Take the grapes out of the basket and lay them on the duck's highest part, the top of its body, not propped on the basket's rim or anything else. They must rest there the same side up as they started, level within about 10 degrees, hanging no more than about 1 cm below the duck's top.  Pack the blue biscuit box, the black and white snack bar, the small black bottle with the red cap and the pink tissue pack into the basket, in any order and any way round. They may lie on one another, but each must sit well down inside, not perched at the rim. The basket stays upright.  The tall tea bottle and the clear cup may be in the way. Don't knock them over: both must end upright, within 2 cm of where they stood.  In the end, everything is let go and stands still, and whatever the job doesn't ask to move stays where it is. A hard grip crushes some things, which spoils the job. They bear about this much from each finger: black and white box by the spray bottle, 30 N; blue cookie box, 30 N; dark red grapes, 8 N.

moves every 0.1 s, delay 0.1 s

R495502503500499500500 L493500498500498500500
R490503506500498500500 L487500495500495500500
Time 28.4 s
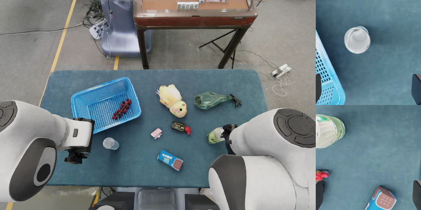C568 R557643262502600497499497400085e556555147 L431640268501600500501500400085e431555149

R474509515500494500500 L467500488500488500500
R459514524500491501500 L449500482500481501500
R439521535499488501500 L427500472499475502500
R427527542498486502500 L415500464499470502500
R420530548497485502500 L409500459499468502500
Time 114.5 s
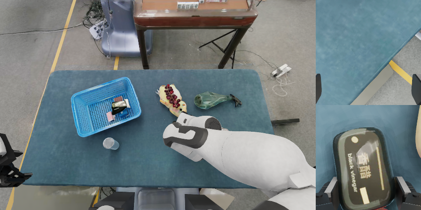C568 R527712298478595521546491588050e558563229 L377640248500600500565500424085e441556148

R500500499500500501495
hold
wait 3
R501495498
R502491497
R505477494
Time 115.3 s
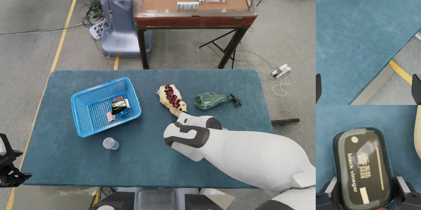C568 R528712299477595521547492588049e559563229 L377640248500600500565500424085e441556148

R507463491
R508449490
R509438488
R508442486
R506452484
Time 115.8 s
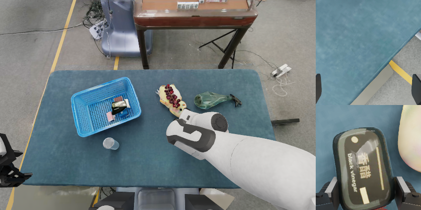C568 R528702300475595521546493588049e558558222 L377640248500600500565500424085e441556148

R505468484500500497490
R504481484
R503490486
R502493488
R501492490
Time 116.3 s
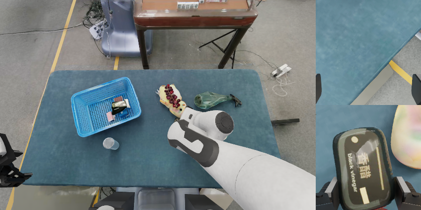C568 R530694298476595521546492588049e555553211 L377640248500600500565500424085e441556148

R501491491
R501491491
R501491491
R501491491
R501491491
R501491491
R501491492
R501491494
R501493496
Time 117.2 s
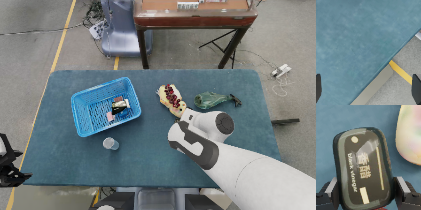C568 R530694297477595520546492588049e554553210 L377640248500600500565500424085e441556148

R500495498
R499497499
R499498499
R499498500
R499498500
R499498500
R499498500
R499498500
R499498500
R499498500
R499498500
R499498500
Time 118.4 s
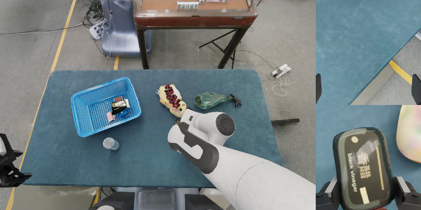C568 R530693296477595521546492588049e553552208 L377640248500600500565500424085e441556148

hold
hold
hold
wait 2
R495498501
R488496501500499500490
